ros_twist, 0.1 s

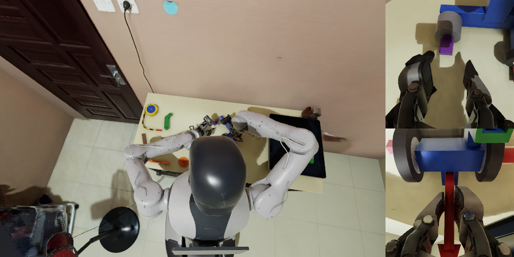R 383 -223 86, -6 -4 -100, 55 -84 0, 12. L 462 -65 66, 56 -64 -52, -77 -64 -5, 36. Camera 26 56 1227, 34 1 -94, -1 -100 -1

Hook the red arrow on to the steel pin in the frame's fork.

right_twist: {linear: {x: -0.025, y: -0.016, z: -0.002}, angular: {x: 0.37, y: -0.61, z: -0.03}}
right_gripper: {position: 0.000}
left_twist: {linear: {x: 0.000, y: 0.000, z: 0.000}, angular: {x: 0.00, y: 0.00, z: 0.00}}
left_gripper: {position: 0.036}
